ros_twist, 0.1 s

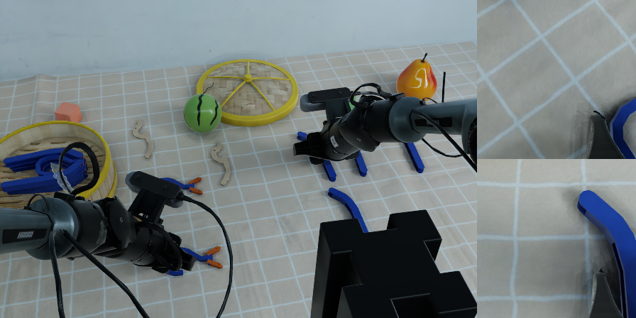R 505 -181 17, 58 2 -82, 4 -100 0, 35. L 328 120 23, 41 -28 -87, -57 -82 0, 28. Camera -111 76 647, 70 -11 -71, -16 -99 0

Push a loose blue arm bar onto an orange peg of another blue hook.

right_twist: {linear: {x: -0.004, y: 0.000, z: 0.005}, angular: {x: 0.00, y: 0.00, z: 0.00}}
right_gripper: {position: 0.035}
left_twist: {linear: {x: -0.002, y: -0.001, z: 0.003}, angular: {x: 0.00, y: 0.00, z: 0.00}}
left_gripper: {position: 0.028}
